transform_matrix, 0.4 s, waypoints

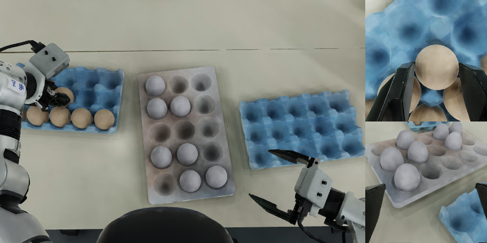R 199 -149 96, 45 85 -28, 89 -45 9, 82. L 374 256 51, 28 -28 -92, -69 -72 0, 37. Camera 65 -3 725, 35 0 -94, 1 -100 0
right matrix: 0.045 0.890 0.454 0.199 0.290 -0.447 0.846 -0.149 0.956 0.093 -0.278 0.096; gripper: 0.082
left matrix: 0.661 -0.694 0.283 0.374 -0.637 -0.720 -0.276 0.256 0.396 0.002 -0.918 0.051; gripper: 0.037

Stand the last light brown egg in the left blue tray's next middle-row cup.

right matrix: 0.045 0.889 0.455 0.199 0.290 -0.448 0.846 -0.149 0.956 0.093 -0.278 0.096
left matrix: 0.668 -0.687 0.286 0.374 -0.627 -0.726 -0.282 0.255 0.402 0.009 -0.916 0.047; gripper: 0.052
